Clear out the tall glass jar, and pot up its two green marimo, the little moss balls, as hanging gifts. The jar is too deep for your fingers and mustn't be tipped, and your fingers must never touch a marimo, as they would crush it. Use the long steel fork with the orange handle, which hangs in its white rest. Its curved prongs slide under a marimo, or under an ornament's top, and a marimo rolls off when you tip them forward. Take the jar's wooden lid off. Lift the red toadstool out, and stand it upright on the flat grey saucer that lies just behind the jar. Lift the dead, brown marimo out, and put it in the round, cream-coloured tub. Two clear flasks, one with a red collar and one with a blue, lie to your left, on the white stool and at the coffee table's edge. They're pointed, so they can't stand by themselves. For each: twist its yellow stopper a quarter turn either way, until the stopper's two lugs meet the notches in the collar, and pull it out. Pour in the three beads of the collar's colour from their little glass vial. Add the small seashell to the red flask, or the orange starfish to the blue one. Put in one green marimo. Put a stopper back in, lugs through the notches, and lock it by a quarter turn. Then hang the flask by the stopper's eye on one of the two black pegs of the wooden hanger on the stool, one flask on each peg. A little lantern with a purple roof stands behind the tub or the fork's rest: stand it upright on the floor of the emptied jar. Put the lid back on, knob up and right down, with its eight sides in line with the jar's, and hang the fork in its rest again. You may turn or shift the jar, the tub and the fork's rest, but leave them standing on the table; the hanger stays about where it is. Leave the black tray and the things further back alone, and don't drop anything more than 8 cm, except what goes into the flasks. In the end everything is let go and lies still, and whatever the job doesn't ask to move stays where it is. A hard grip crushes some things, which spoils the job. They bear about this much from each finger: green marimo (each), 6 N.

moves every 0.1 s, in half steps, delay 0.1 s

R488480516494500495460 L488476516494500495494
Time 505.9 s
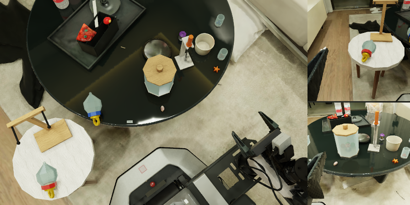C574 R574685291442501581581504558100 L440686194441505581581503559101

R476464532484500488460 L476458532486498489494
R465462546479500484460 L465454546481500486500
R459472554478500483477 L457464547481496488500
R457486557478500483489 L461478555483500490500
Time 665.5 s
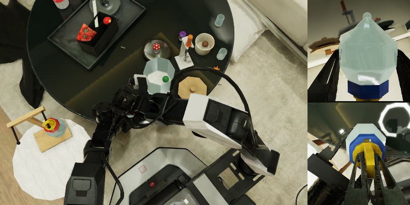C574 R486715313468588535595532505008 L483730315535566567431470566066

R508464496
R511458496
R507470498
R500482500
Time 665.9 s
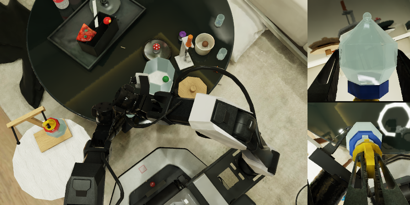C574 R488710313469588535595532505008 L483731315535566567431470566066

R497494500
hold
hold
hold
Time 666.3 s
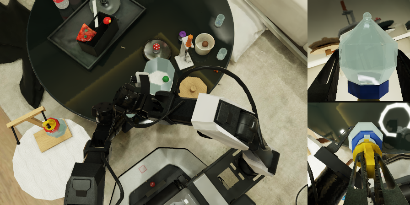C574 R488709313468588536594533505008 L483731315535566567431470566066

R528492496500486493493
R556488495501470488493
R570488497502466487493
R566490502503468490493
R554504501503466490493
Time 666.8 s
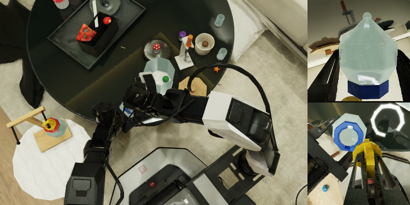C574 R497708311469590530594524525008 L483731315535566567431470566066

R549514502502466487493
R538528503502466487493 L501496498496506489490
R529538505502466487493 L502492497491514476490
R524552505501466486493 L495488504489514469490
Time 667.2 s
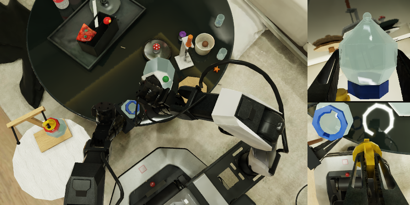C574 R504711311469592525586515549008 L485730314542565563433475570066

R516560505501466486493 L485488506487512470490
R511572508501466486493 L490490507489512472490
R506578509501466486493 L494488505489514472490
R509580512500468483493 L494494505493508482490
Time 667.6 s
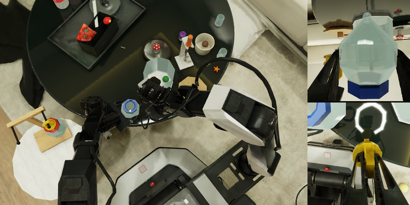C574 R506722312471594519571507570008 L485728314561559552438496578066

R512574511499470484493 L491498506
R512552507500480490493 L495498504
R514542505499490494493 L498498503
R515536504500494497493
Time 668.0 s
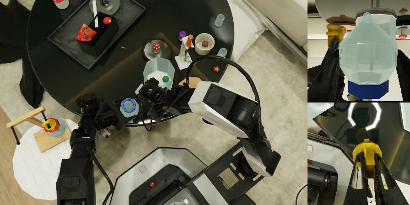C574 R507733314476596515558501582008 L485728314565558549440500580066

R515534504500494497493
R516532502499494494493
R510520500
R507516500
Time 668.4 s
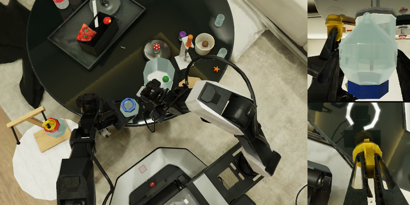C574 R509739315477596515554500584008 L485728314565557549440500580066

R504518501
R504518501
R504520501
R504516501
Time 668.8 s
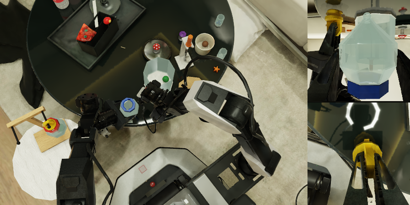C574 R509741315477596515554500584008 L484728314565557549440500580066

R504514501
R506510499498500499523
R506506499498500499523
R504504501500500500518
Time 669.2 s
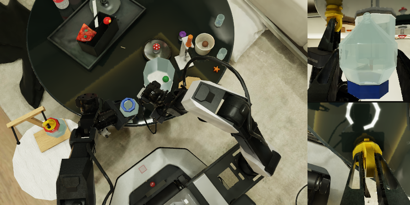C574 R509743315477596515554500584019 L484728314565557549440500580066

R504504501
R506502499
R503502500
hold
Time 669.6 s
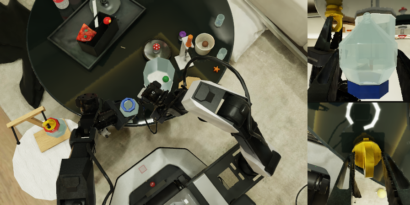C574 R510743315477596515554500584030 L484728314565557549440500580066

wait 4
R507456500500502500526
R513414502502504501526
R526408515508508506515
R540428523512514511500
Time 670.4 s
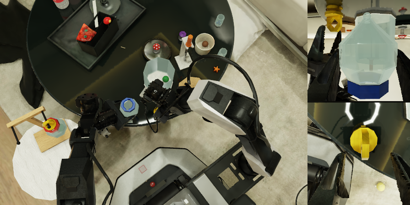C574 R513736314479597514555500584054 L484728314565557549440500580066

R559456527511518508500
R564466531511518506500
R560470540512518507500
R560472543512518507500
